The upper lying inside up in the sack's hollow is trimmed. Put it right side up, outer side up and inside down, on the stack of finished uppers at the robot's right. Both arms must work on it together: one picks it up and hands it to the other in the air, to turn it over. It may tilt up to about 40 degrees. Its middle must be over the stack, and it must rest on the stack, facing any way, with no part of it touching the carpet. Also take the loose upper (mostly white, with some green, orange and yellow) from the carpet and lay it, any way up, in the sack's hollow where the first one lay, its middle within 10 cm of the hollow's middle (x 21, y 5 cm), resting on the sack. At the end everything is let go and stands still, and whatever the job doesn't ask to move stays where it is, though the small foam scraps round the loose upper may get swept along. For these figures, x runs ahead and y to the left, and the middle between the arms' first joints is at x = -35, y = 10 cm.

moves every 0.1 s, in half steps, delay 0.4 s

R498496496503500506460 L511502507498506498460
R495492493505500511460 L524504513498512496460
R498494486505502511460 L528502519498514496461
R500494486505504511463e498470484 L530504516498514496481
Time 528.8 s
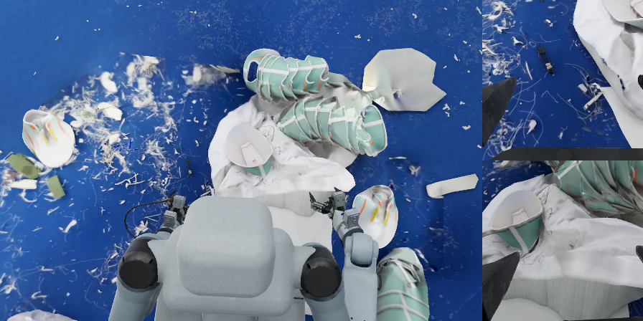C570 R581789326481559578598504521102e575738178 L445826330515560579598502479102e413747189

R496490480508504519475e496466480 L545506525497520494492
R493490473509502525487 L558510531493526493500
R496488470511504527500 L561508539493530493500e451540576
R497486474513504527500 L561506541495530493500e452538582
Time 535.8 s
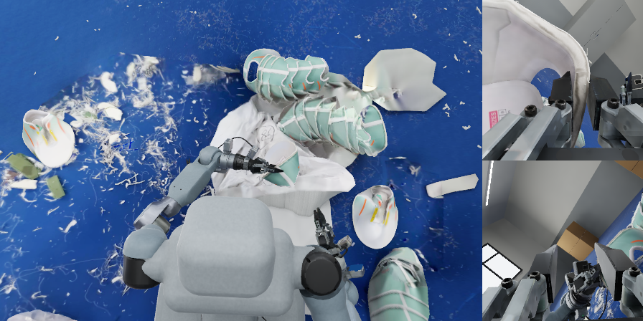C570 R569765301469474592550577539036e573721170 L545782341595479476468431435012e425778285

L527430458482504472490e513506488
L516466470490504487490
L506488487
hold
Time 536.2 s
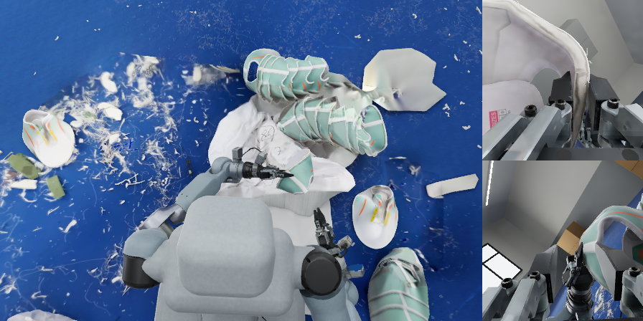C570 R569765301469474592550577539036e573721170 L552766331587456478451431447012e429780281

hold
hold
hold
hold
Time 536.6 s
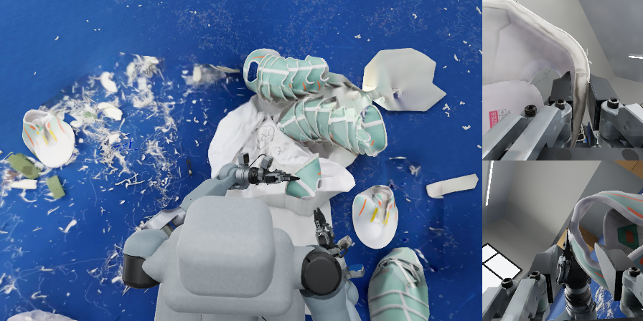C570 R569765301469474592550577539036e573721170 L555760326582447480445432452011e430781280

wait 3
R492496519
R486492538498502498500
R478480555 Le485490522
R473476560 Le481488526
R473476560 L503504494
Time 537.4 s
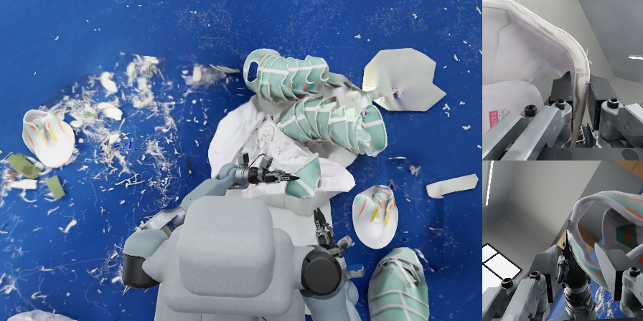C570 R569765302470474592551577538036e573722171 L555759327582447480445432452011e430781280

R477478559 L503502494
R482480551 L502500498
R483480542 Le490490519
R489488524500500500463 Le490490519
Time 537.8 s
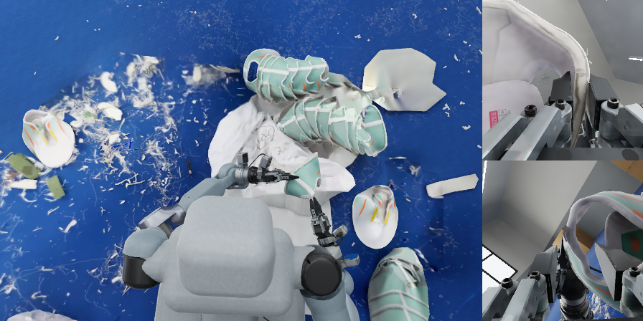C570 R565763312471476593552577536036e574726172 L554759327582447481445432452011e427779282

R493492509500500500463 L503502496
R496496502500500500476 L504500498
R498498500500498500490
R498498500500498500490
